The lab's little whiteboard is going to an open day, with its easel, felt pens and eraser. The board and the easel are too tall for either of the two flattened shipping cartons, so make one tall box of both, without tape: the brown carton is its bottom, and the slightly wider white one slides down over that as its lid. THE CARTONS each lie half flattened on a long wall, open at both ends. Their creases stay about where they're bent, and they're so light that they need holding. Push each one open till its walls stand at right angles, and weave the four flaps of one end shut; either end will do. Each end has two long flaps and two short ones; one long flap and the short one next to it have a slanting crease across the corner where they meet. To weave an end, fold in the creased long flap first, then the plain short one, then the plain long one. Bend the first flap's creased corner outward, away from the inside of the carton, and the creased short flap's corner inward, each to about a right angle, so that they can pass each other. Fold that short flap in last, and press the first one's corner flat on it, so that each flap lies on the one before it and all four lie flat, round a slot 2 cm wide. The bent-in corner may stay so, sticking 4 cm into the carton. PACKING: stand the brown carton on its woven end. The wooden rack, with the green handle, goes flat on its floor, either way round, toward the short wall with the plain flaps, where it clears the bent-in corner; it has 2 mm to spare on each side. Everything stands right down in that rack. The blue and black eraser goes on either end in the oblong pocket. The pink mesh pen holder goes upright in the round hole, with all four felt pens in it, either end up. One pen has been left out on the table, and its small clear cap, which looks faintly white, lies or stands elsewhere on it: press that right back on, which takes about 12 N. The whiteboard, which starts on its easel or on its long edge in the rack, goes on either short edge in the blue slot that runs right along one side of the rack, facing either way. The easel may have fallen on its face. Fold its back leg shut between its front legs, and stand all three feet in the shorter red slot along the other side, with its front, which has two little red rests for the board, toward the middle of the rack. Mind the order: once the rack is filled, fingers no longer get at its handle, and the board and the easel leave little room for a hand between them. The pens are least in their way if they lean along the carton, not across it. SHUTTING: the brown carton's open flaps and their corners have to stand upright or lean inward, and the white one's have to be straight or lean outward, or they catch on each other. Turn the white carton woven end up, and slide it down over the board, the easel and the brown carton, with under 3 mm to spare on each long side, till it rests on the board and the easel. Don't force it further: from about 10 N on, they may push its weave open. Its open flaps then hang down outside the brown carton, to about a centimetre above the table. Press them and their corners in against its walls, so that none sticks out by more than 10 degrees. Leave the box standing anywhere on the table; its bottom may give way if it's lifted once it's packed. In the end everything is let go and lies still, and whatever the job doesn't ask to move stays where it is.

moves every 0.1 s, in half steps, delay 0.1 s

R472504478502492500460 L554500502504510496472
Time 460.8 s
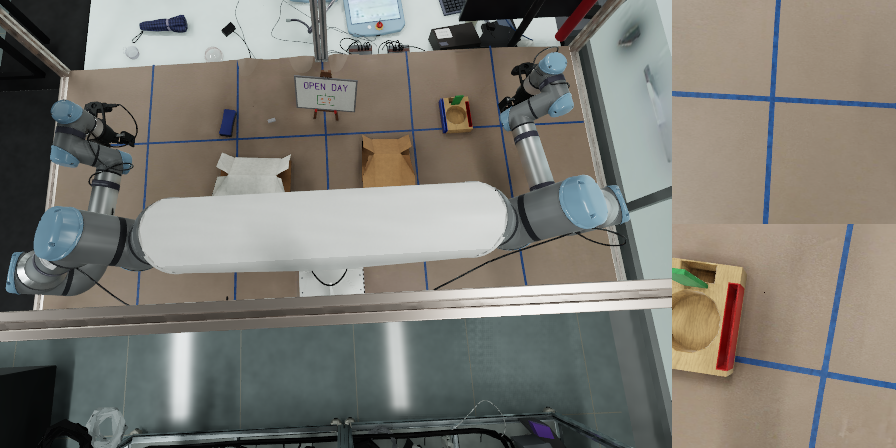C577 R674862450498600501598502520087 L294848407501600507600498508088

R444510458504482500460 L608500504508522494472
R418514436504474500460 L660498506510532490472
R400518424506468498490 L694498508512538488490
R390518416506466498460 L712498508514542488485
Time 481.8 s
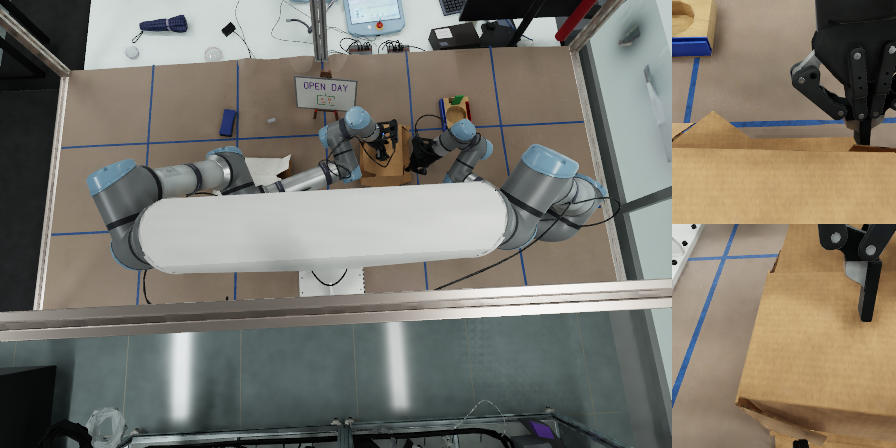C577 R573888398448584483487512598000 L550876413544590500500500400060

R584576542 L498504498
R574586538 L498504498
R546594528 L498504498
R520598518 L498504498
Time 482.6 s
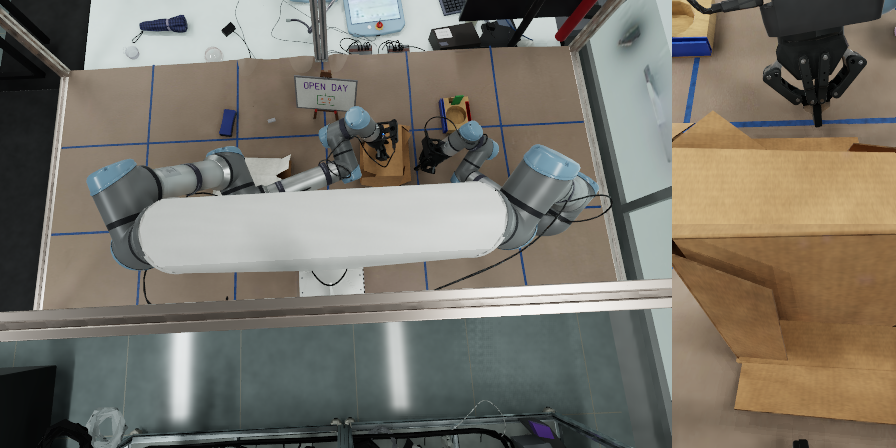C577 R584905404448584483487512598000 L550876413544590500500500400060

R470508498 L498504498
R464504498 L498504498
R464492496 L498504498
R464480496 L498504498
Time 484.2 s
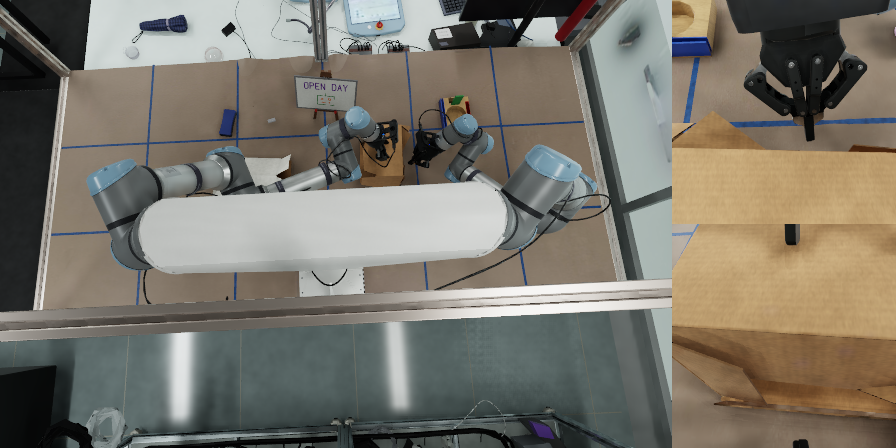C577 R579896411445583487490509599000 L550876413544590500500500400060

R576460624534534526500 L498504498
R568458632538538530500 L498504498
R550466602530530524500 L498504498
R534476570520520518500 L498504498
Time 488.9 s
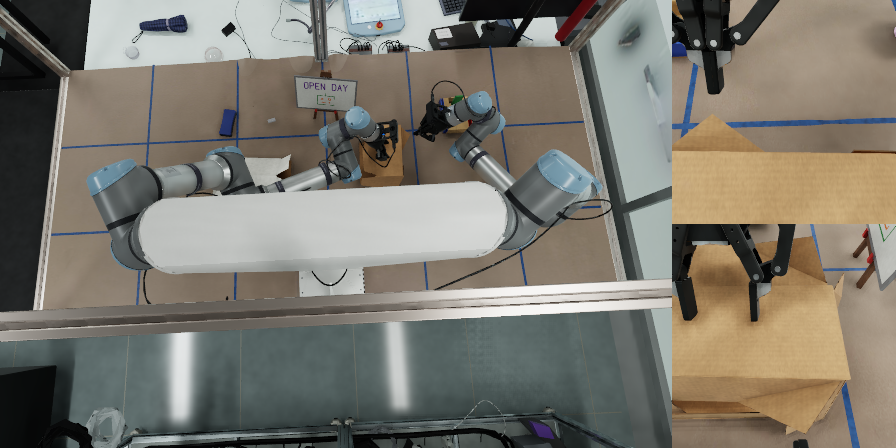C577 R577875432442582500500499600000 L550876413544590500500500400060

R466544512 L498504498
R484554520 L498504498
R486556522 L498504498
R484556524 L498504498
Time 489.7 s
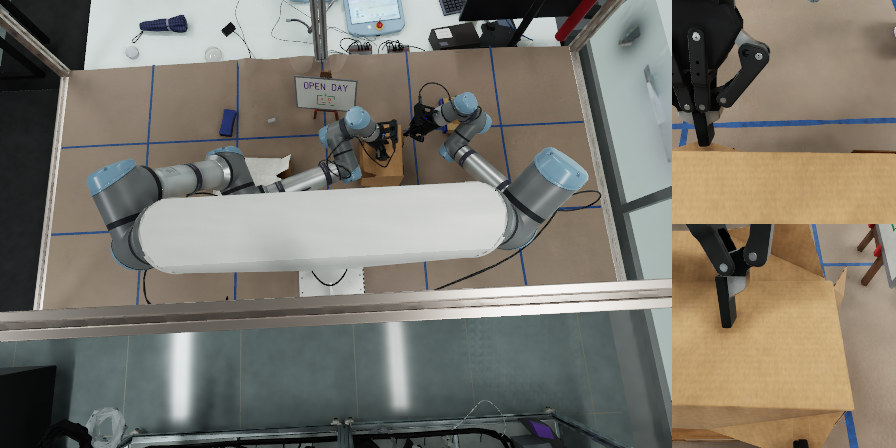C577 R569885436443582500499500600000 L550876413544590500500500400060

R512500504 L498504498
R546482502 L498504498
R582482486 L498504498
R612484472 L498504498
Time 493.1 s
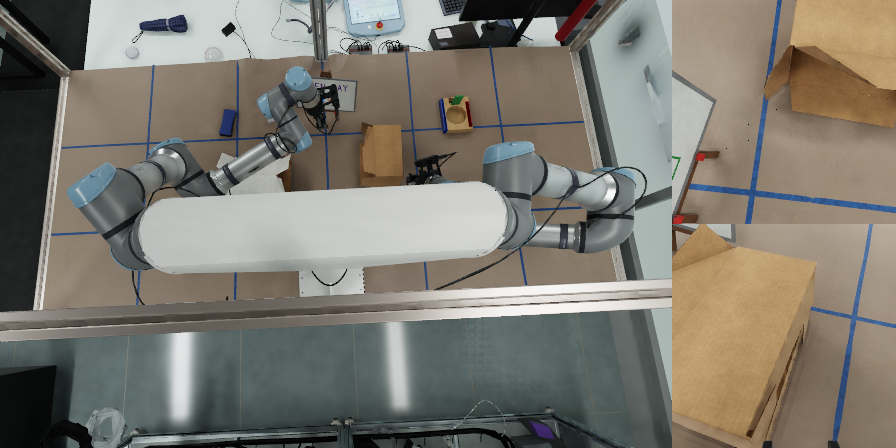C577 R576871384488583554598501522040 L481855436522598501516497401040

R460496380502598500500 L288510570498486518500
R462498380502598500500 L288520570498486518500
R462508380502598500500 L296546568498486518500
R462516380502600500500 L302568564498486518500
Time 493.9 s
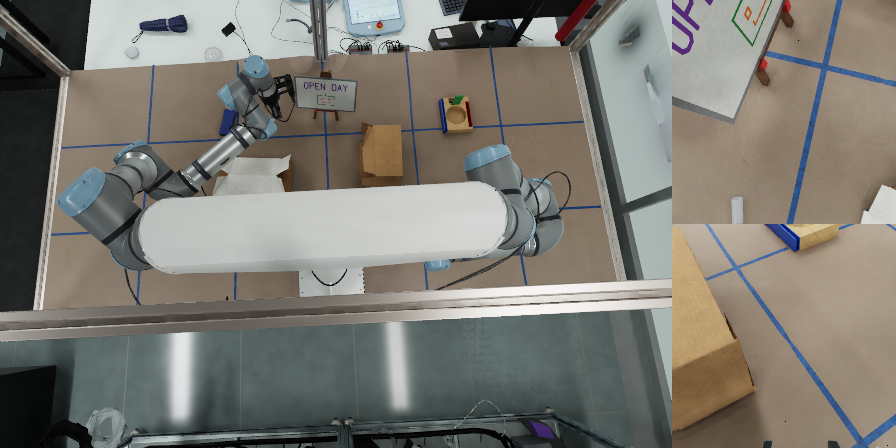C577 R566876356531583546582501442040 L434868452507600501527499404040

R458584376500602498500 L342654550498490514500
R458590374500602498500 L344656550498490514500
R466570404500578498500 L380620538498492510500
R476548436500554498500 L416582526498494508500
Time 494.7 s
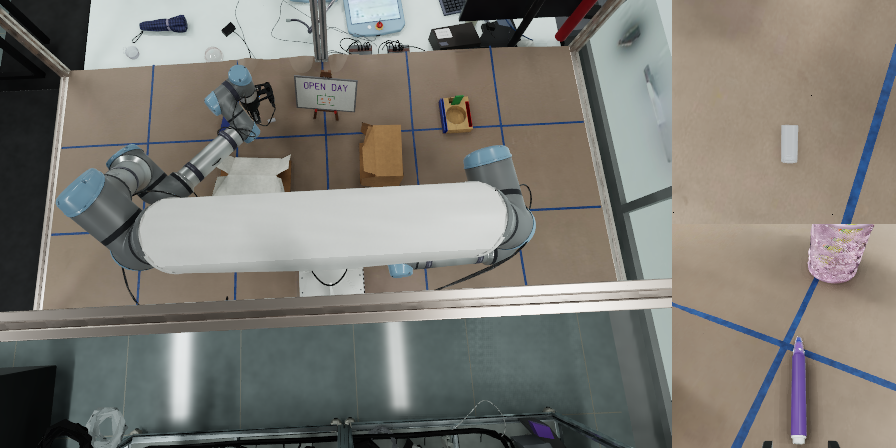C577 R560890337551583523541500409040 L411892459500600499532499405040

L494500502
L496500502
hold
hold
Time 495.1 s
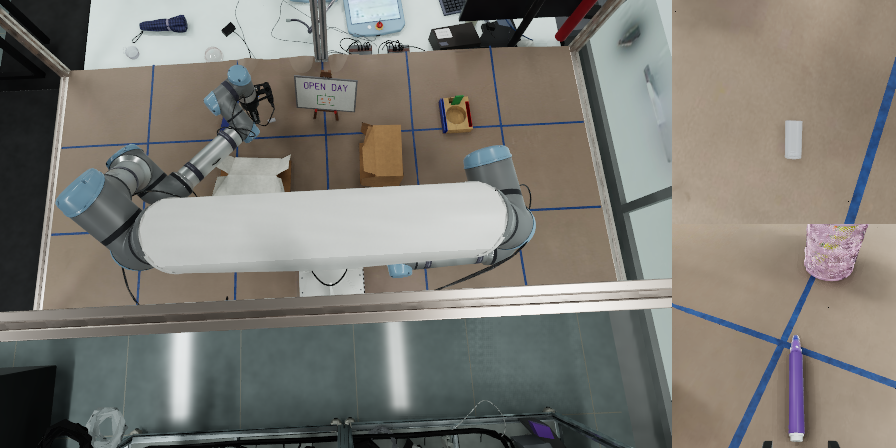C577 R559890337551583522540500408040 L410893459499600499533499405040

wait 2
R516520506 L526518506
R532544512500502500500 L550538514500498500500
R546564518 L572556522500496500500
R554576522 L590568526
R550576520 L578572522500496500500
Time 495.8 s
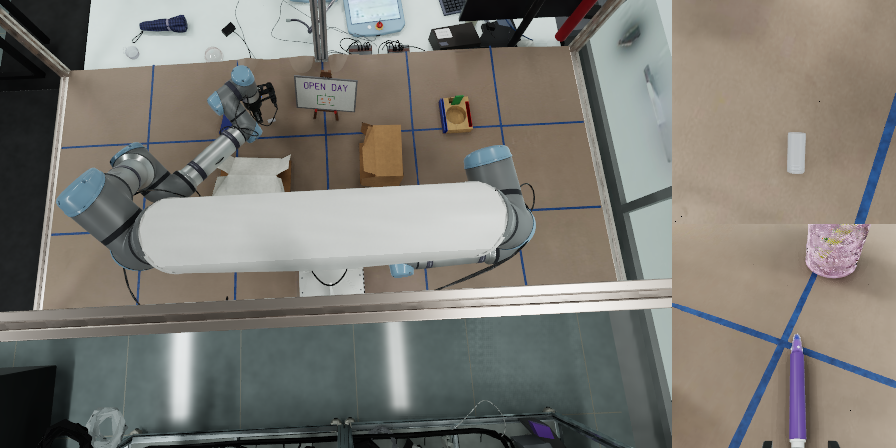C577 R563895338551583522540500408040 L415897461499600499534500406040

R542570516 L564572516
R534562512 L544568510
R528556510 L528566504
R520542506 L518548500
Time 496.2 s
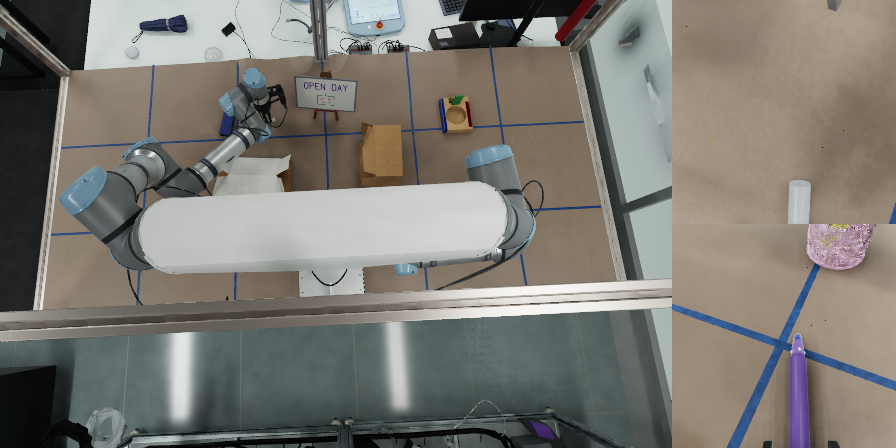C577 R567903340551583522539500408040 L422905464499600499535500406040

R514528504 L512532498
R508516502 L508518498
R506508502 L506510498
R504504502 L506506498
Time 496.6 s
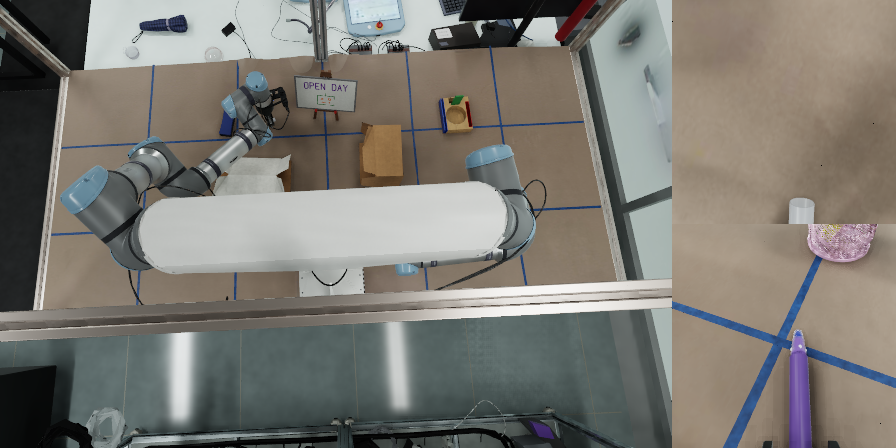C577 R568907340551583522539500408040 L422909464499600499535500406040

R504502502 L506502498
L504500498
L504500500
hold
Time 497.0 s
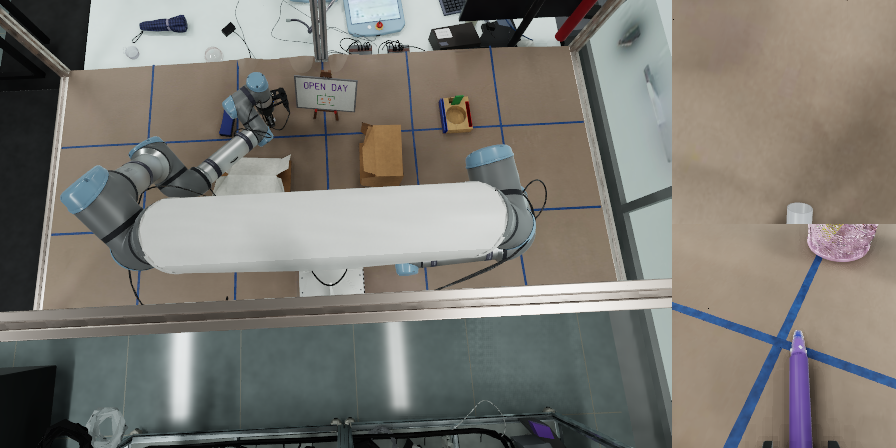C577 R569907341551583522539500408040 L423910463499600499535500406040

hold
hold
hold
hold
R498500498500500500460 L498500500500498500460
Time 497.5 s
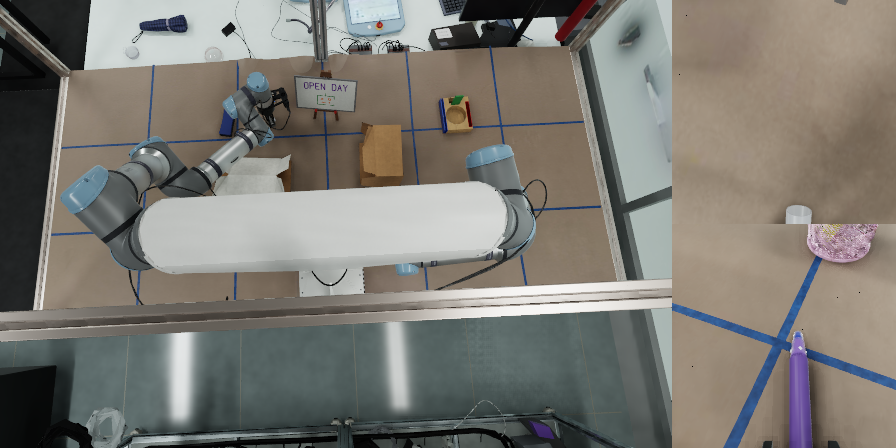C577 R569907341551583522539500408040 L423910463499600499535500406040

R498500498500500500460 L498500500500498500460
R498500498500500500460 L498500500500498500460
hold
R498500498500500500469 L498500500500500500472
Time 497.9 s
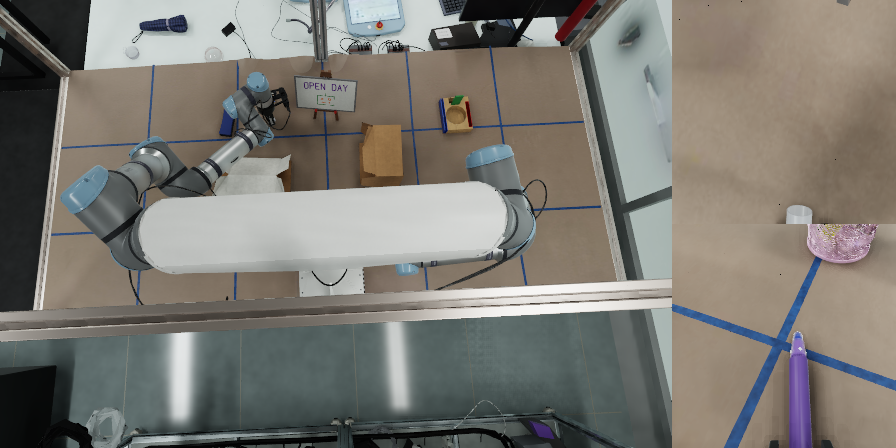C577 R569907341551583522539500408016 L423910464499600499535500406016

R498500500500500500484 L498500498500500500485
R500500500500500500485 L498500498500500500485
R500500500500500500485 L498500498500500500485
hold
hold
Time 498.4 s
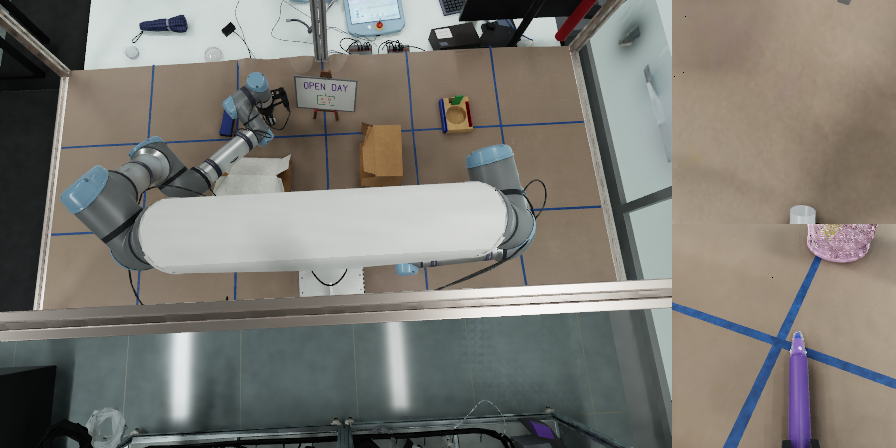C577 R569907341551583522539500408015 L423910463499600499535500406016

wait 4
R500462500 L500476500
R502422500 L500452500
R498378508500496500490 L502426502
R496348516500492502490 L502408502
R488326540498478504490 L512398494502504498490
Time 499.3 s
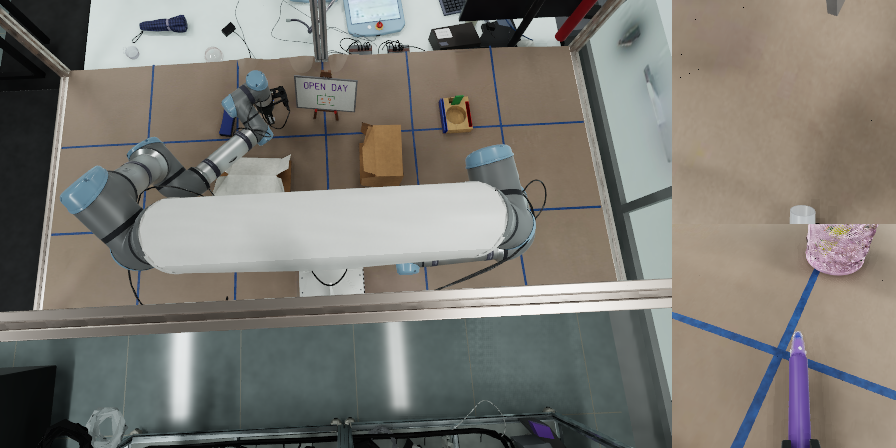C577 R569897341551583522540500408015 L423904463499600499535500406016

R478312560496468506490 L520394486504508496490
R472304580494458508490 L540396470508516494490
R468298592492452510490 L558402456512522492490
R466296600492448510490 L572408444514528490490
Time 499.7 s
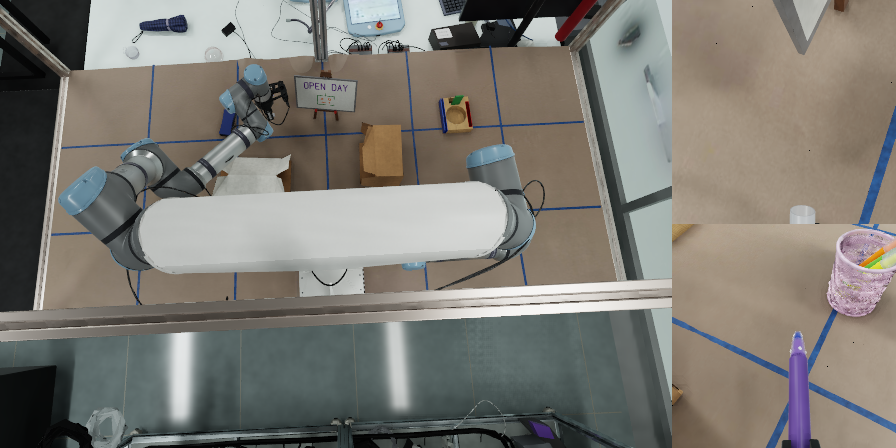C577 R566875348546585527552499414015 L426892461501600501532501405016

R466296602492446510490 L584414434516530488490
R466296604492444510490 L592418428516532488490
R466298606492444512490 L594420424516534486490
R458318622492432514490 L596420424516534486490
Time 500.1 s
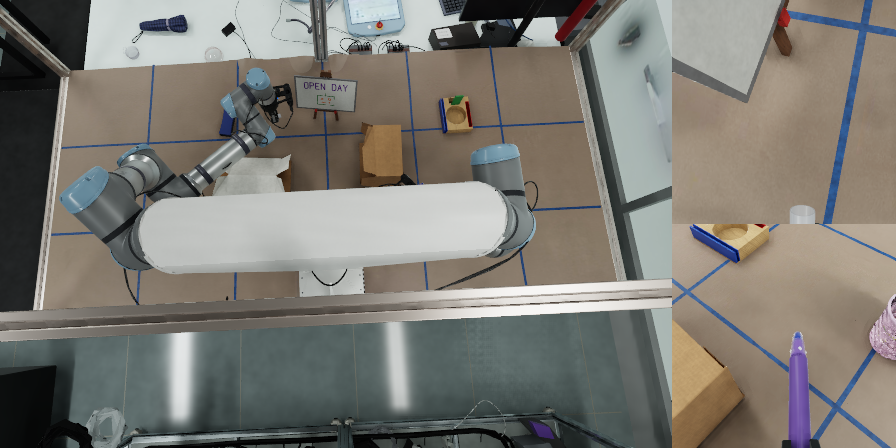C577 R561851360535588533570499428015 L436881453506600507520506402016

R450336636490422516490 L596420424516534486490
R442380650488408518490 L596420424518534486490
R434416662488400520490 L596422424518534488490
R430448656486392522490 L596422424518536488490
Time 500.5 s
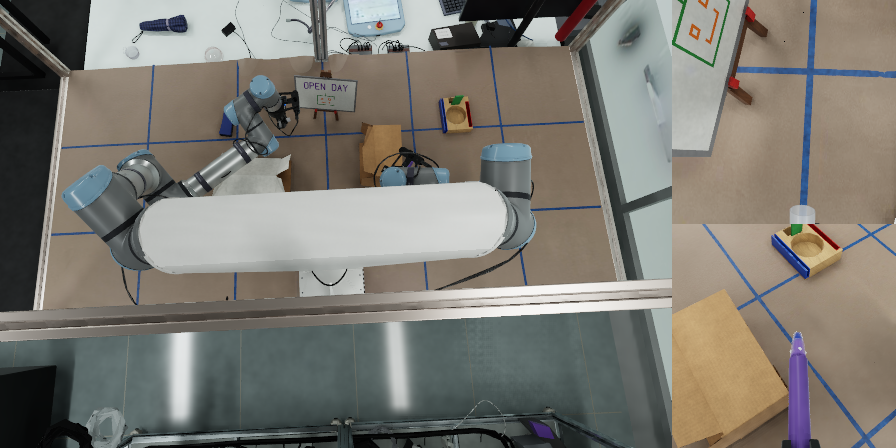C577 R555833376517592536589501454015 L447872444513598513506512401016

R430470648488390522490 L596422422518536488490
R430482622488388522490 L596422422518536486490
R432488598488386522490 L596420422518534486490
R432492572488386522490 L596420424518534486490
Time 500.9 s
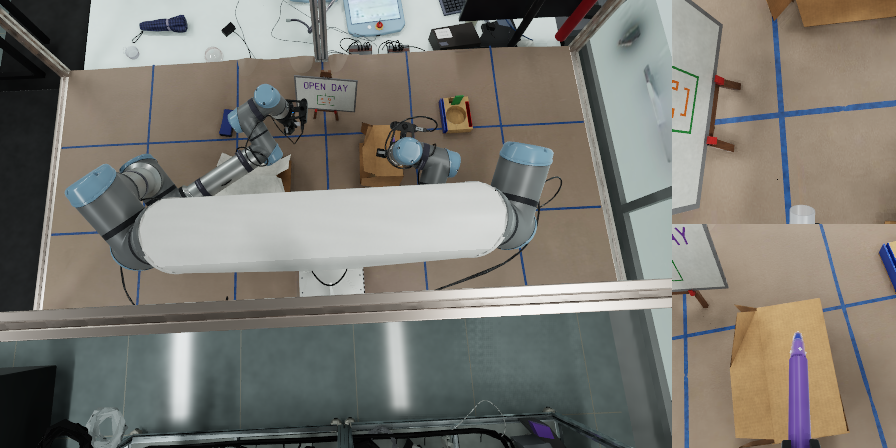C577 R546830393493594533600509498015 L459863435521596517493519402016

R434494552486386522490 L596420424518534486490
R434494536486386522490 L596420424516534486490
R436494524486388524490 L596420424516534488490
R436494514486388524490 L594428430514530488490
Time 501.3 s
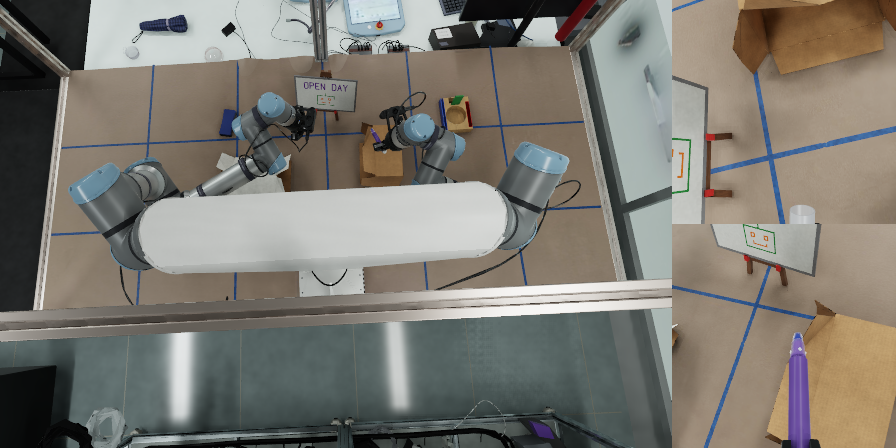C577 R538830399472594518589518542015 L470854426529594521480527406016

R434494508486390524490 L592436436512526490490
R424498512486400522490 L586448448510518494490
R412504516488410520490 L582460456506512496490
R402510526492434514490 L560472470504506498490
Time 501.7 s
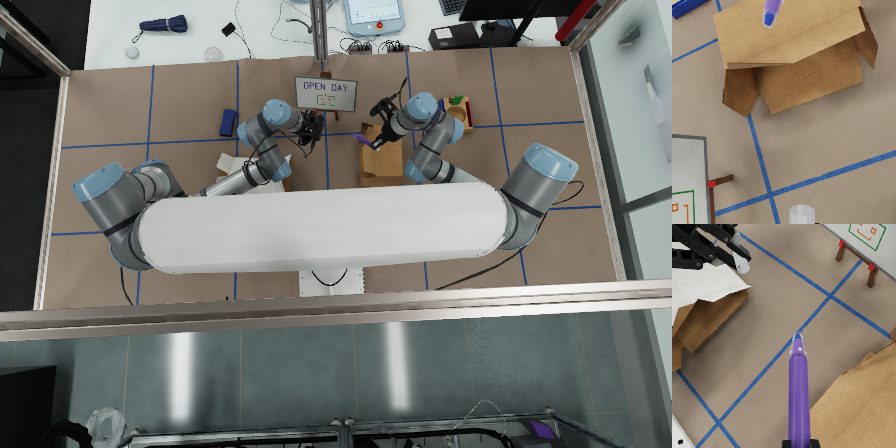C577 R530830400460592496561529574015 L480847419534592522472532409016

R396516534494456510490 L542482480
R418514530498476506490 L526488490
R444510522500488504490 L514492494
R466506512500494502490 L508494498
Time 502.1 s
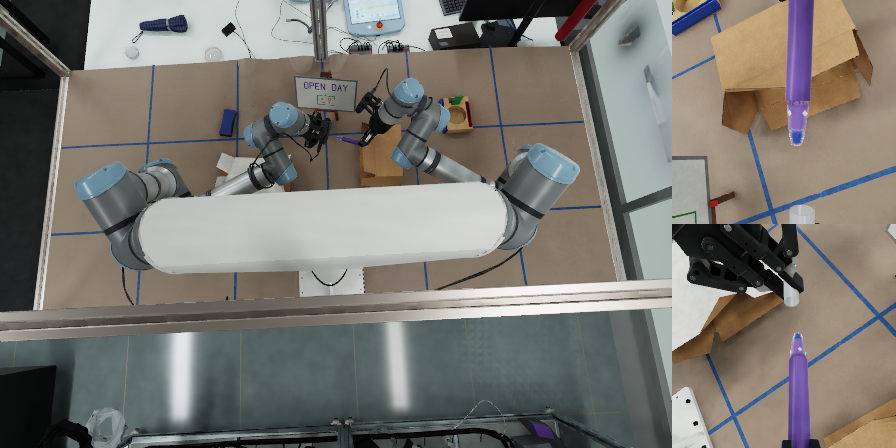C577 R519832403458590487546533583015 L485845417534591522471533410016

R482502504 L506496498
R490500502
R494500500
hold
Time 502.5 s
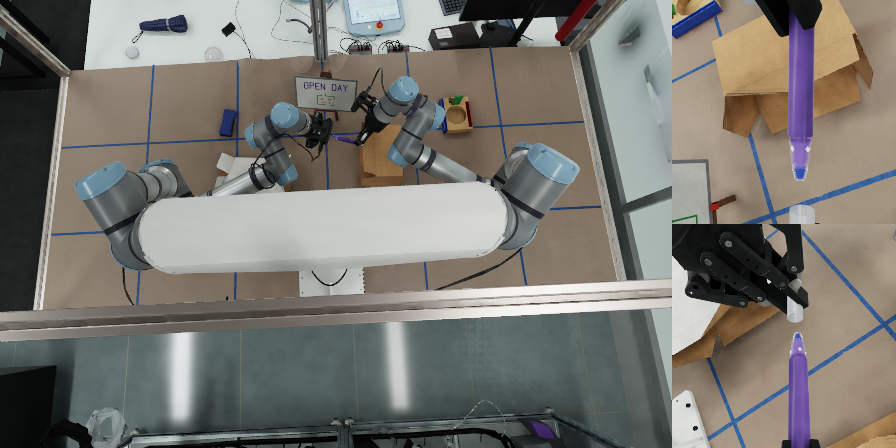C577 R517832404458590487545533583015 L486844416535591522471533410016

hold
hold
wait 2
R492504506502498506490
R482510514504496510490
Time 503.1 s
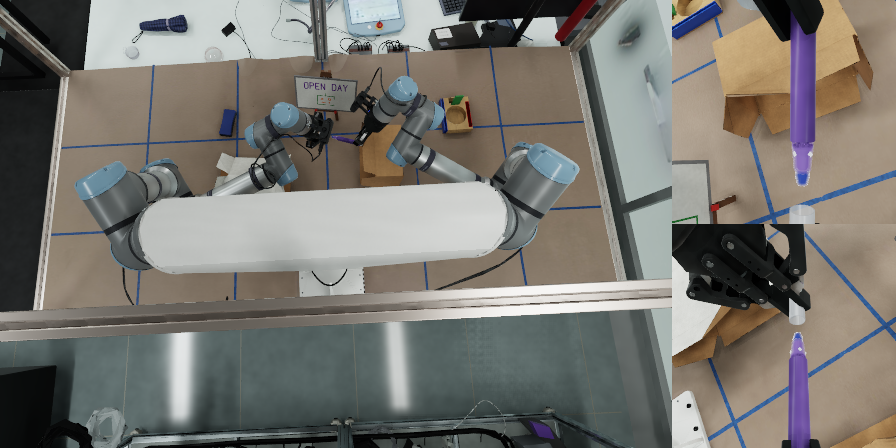C577 R516832404458590487544533584015 L486844416535591522471533410016

R470514518502498510490
R464518522502498508490
R462516520
R460512518
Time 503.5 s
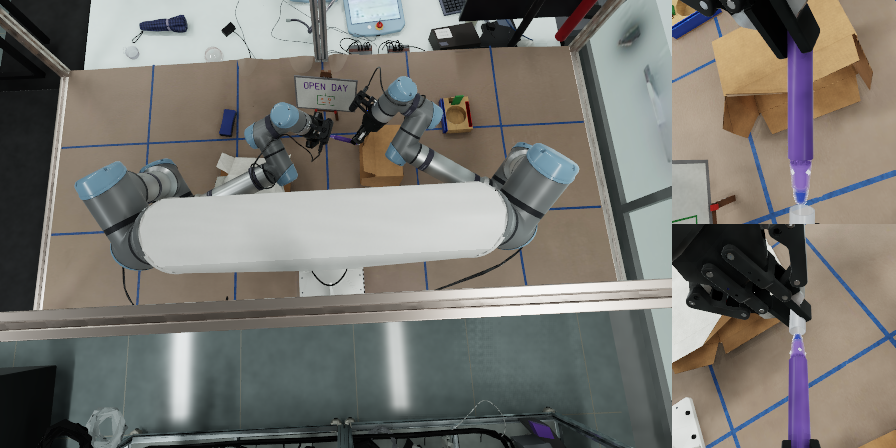C577 R513834406454588487542534584015 L486844416535591522471533410016

R466508516
R472506512
R476504510
R480504508
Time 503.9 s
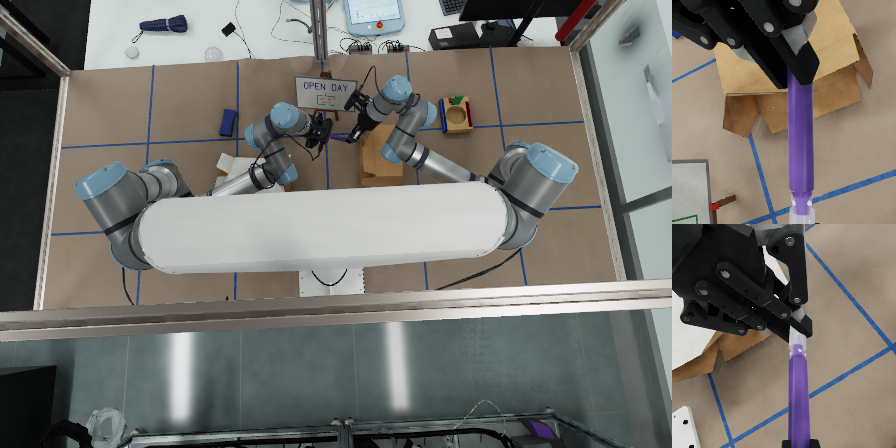C577 R509835408454588487541534585015 L485844416534591522471533410016

R482504508
R482504508
R486502506
R490500504
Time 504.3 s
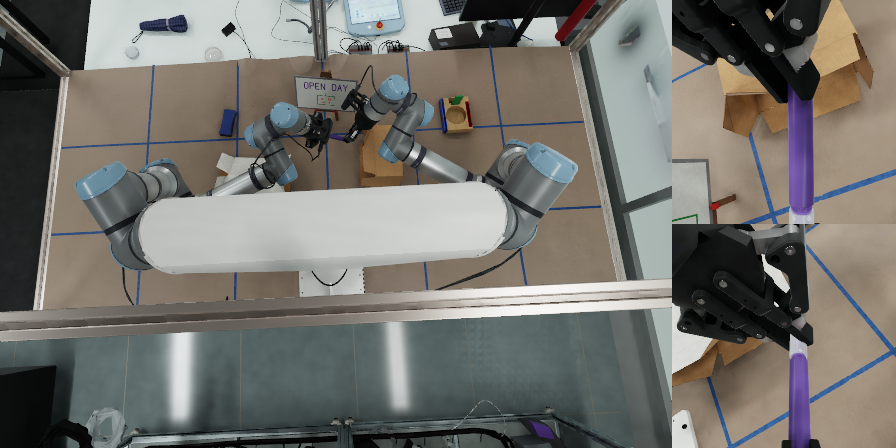C577 R507836409454588487541534585015 L485844417534591522471533410016

R494500504
R496500502
hold
hold
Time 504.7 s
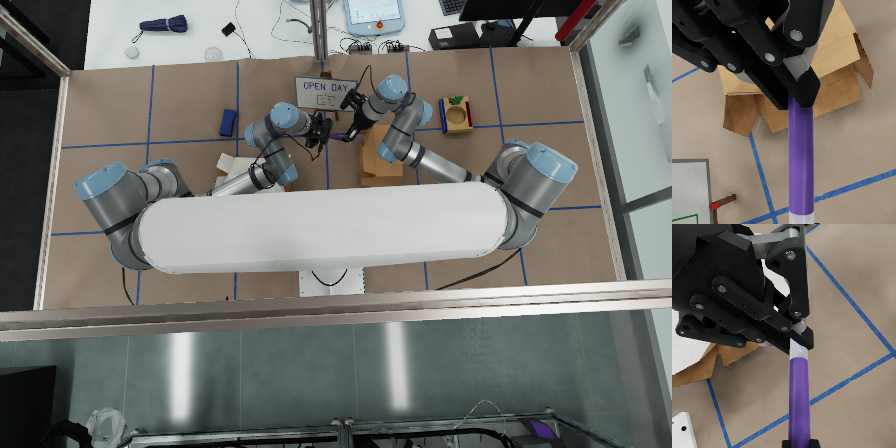C577 R506836409454588487541534585015 L485845417534591522472533410016

R496500502
R496500502
R496500502
R496500502
R496498502
R496498502
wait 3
L504498498
L504498498500500498524
L504498498500500498524
L504498498500500498524
L504498498500502498524
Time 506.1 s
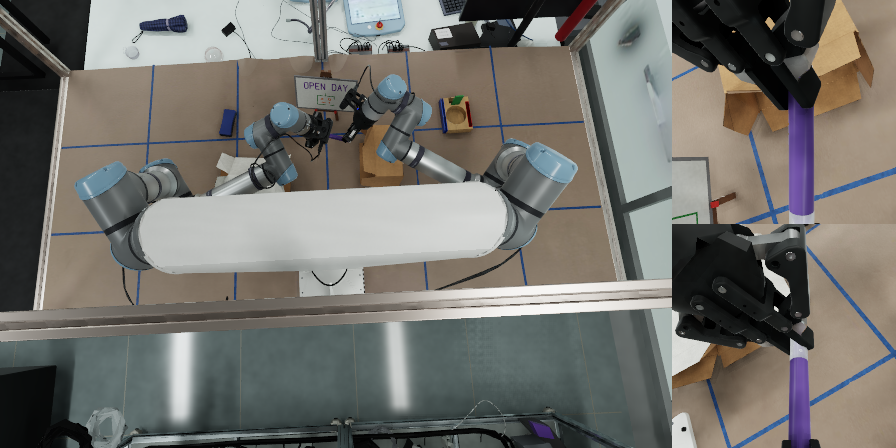C577 R506836409454588487541534585015 L485844417534591522472533410020

L502500498500500500520
hold
hold
hold
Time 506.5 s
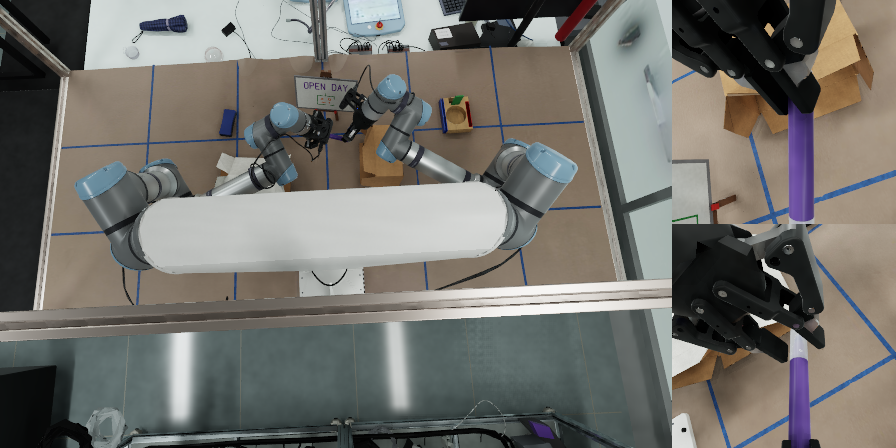C577 R506836409454588487541534585015 L485845416534591522472533410040

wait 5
L486466492
L472436482
R540494484498500498490 L446446448498498502500
R578488468498500496490 L420466420496494504500
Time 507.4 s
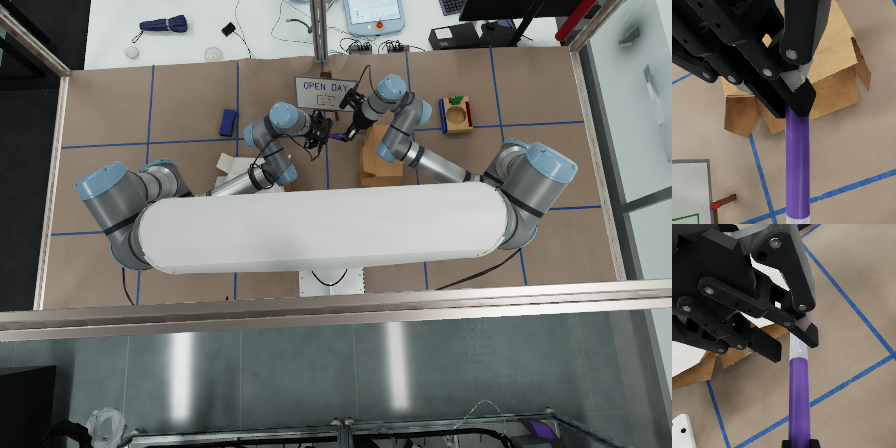C577 R506836409454588487541534585015 L484840415535591522472533410040

R628494442494502482490 L402506390496490504500
R664502426488504468490 L392536370494488506500
R686514410484506456490 L386558360494486506500
R700522400480508446490 L384568354494486508500
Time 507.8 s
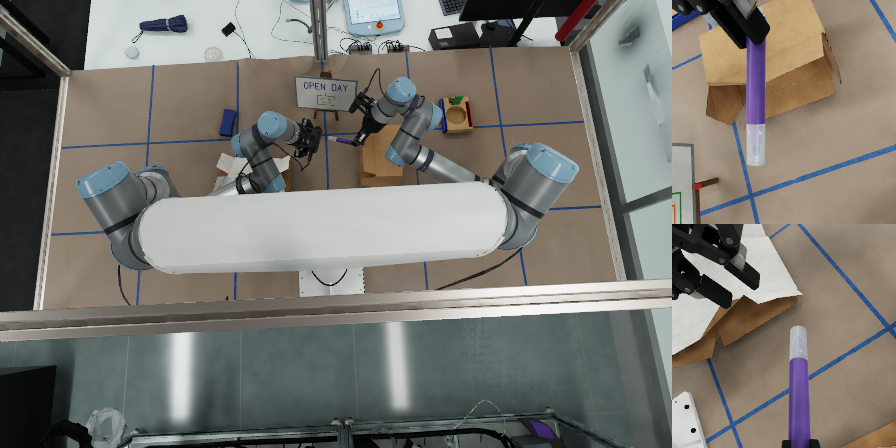C577 R520835402461591485545533583015 L473841402532592522475531408040

R708526396478508442490 L382572352494486508500
R712530392478508438490 L382574352494486508500
R712530390476508438490 L384576352494486508500
R712532388476508438490 L384576350496486506500
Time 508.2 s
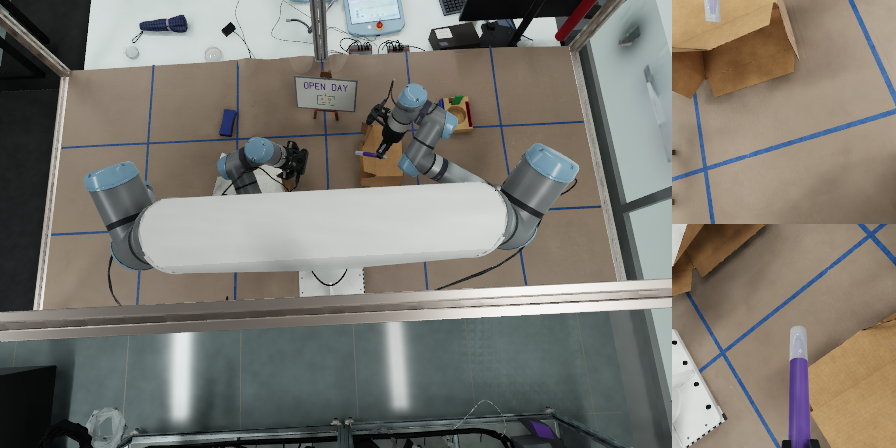C577 R545839390483596477555528579015 L459850384528594521479528406040

R712530386476508436490 L384576350496486506500
R712530386476508436490 L384574350496484506500
R712528386476508436490 L384574352494484508500
R712528388476508436490 L384574352494484508500
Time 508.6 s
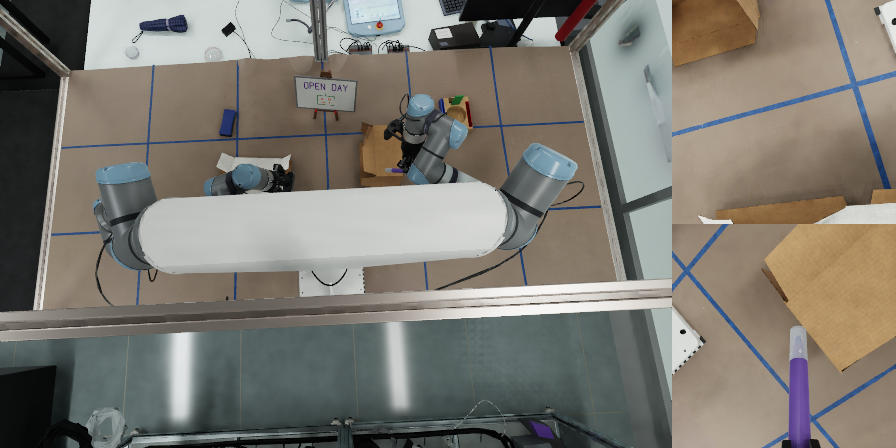C577 R570843377508594468564520574015 L445859366524595521484525405040

R712528388474508436490 L384574352494486508500
R710528388474508436490 L384574352494486508500
R710526388474506436490 L384574352494486508500
R710526388476506438490 L384574352494486506500
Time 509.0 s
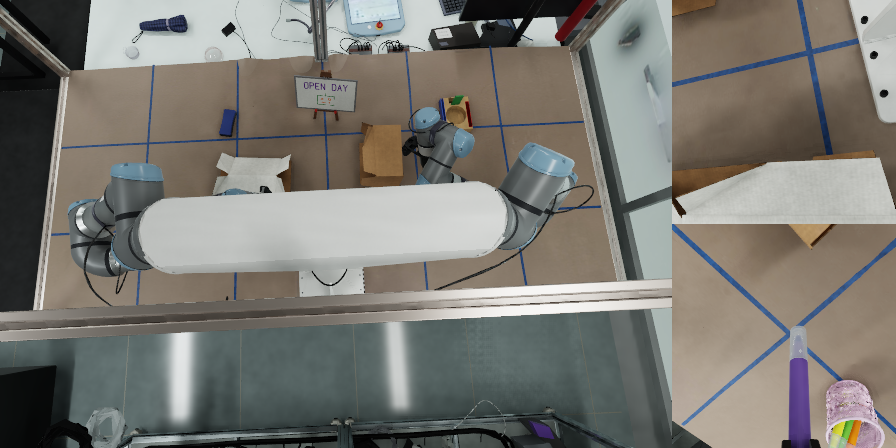C577 R595847363530585458571509570015 L432868348519596520490522403040

R710526388476506438490 L384576352494486506500
R710526388476508436490 L384576352494486506500
R660518416482506452490 L410556388496488506500
R610510442488504466490 L436540424498492504500
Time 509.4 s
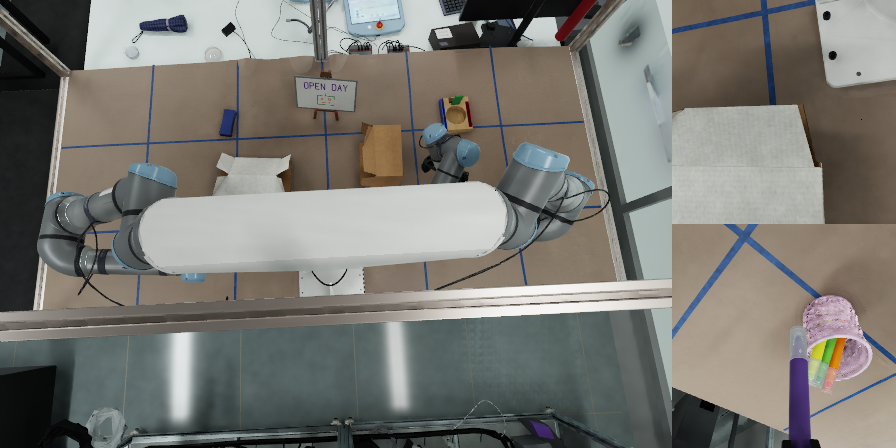C577 R619850350549571449573498568015 L418877330516597519495520402040

R564504466492502480490 L460524456
R534502484496502490490 L478514478
R518500492 L488508490
R510500496 L492506496
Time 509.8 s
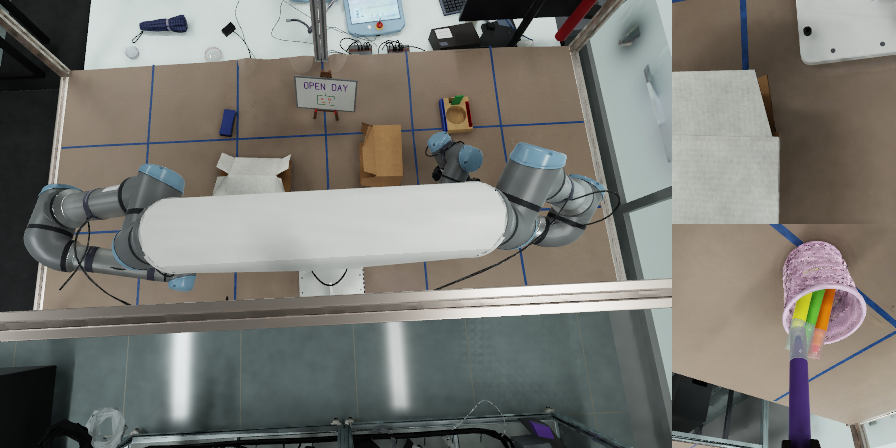C577 R626851346554565446574494567015 L414880325515597519497519402040

R506500498 L494504498
L496502500
hold
hold
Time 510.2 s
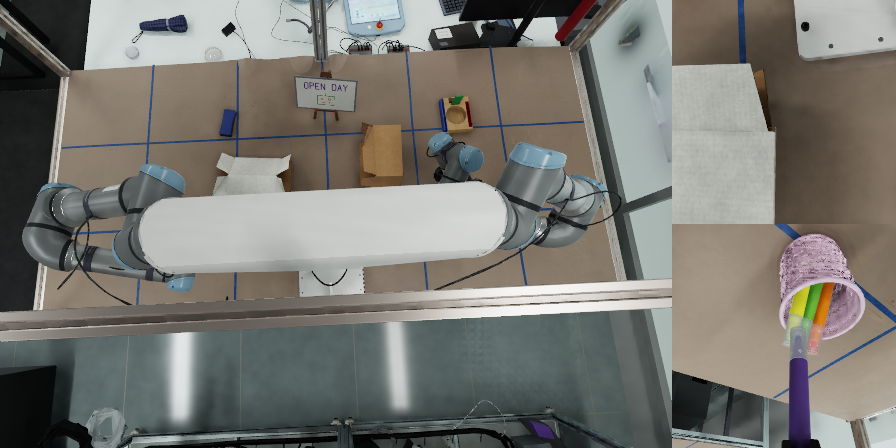C577 R627851346554564446574494567015 L413880325514597519497519402040

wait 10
R498520502
R498542506
R498562508
R498576510
R500586510
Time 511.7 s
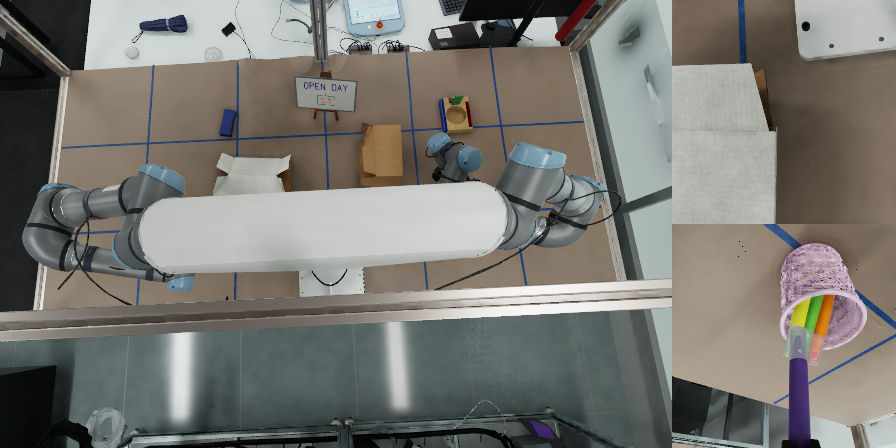C577 R626856347554565446574494567015 L413880325515597519497519402040

R500594510
R500598510
R500600510
R502596506506498498490
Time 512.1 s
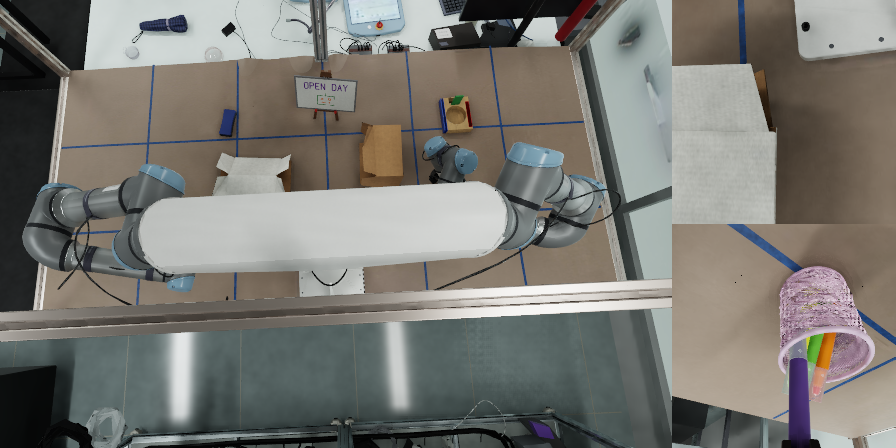C577 R626867349554565446574494567015 L414880325515597519497519402040

R504592502512498500490
R506576492524498502490
R508562484534496502490
R508542484530498502490
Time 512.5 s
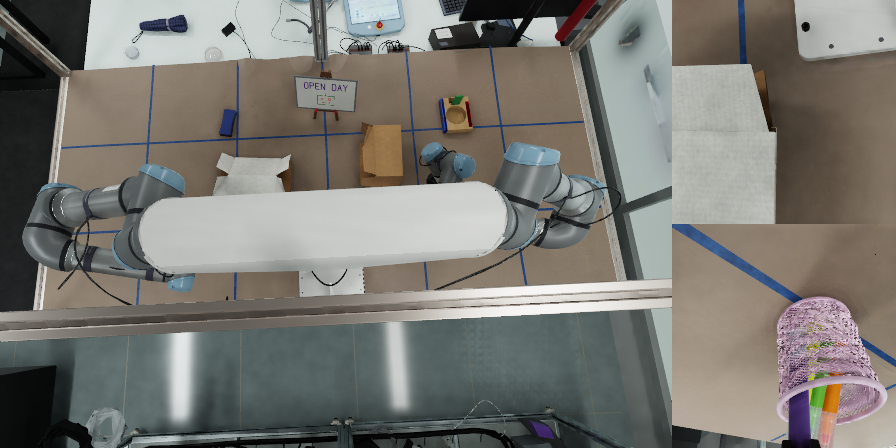C577 R626878349554568451573490567015 L414880325515597519497519402040

R506524486522498502490
R504512492514498502490
R502506494506500500490
R502502496
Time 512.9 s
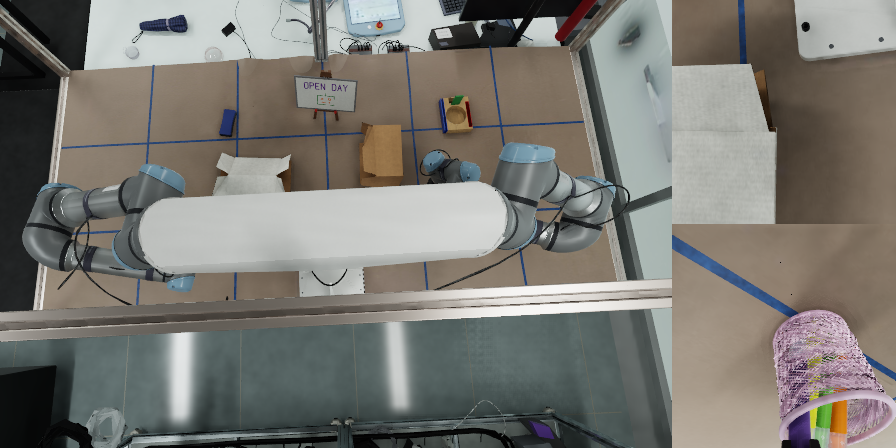C577 R626880348554573458573485567015 L414880325515597519497519402040

hold
hold
hold
hold
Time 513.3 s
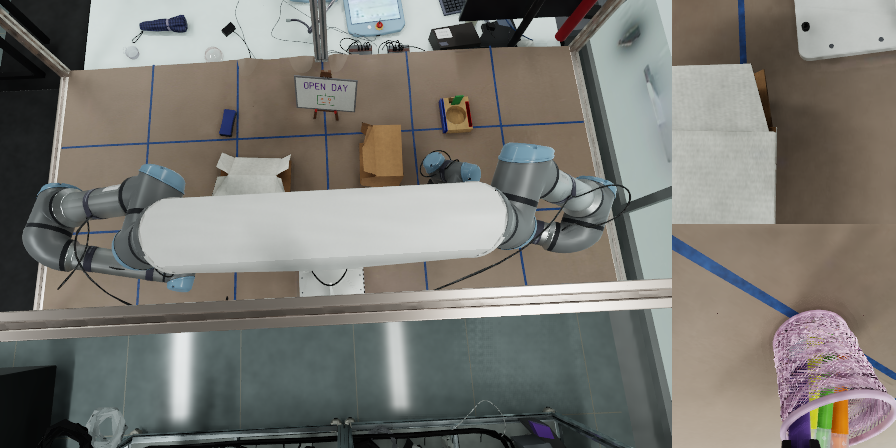C577 R627881347554573458573484566015 L413880325515597519497519402040

hold
hold
hold
hold
hold
